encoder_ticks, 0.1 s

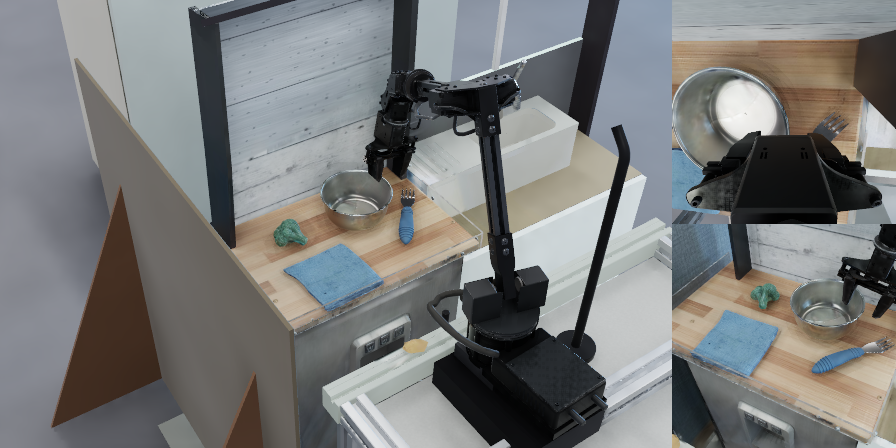R joints -17 25 1 13 65 -22, 361 -80 71, -1 17 -99, -4 -98 -17, 38. Camera -550 646 960, 62 -43 -65, -57 -82 0
1853,2333,2057,2190,2792,1795,38

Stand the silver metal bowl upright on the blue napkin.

1854,2333,2053,2195,2791,1793,37
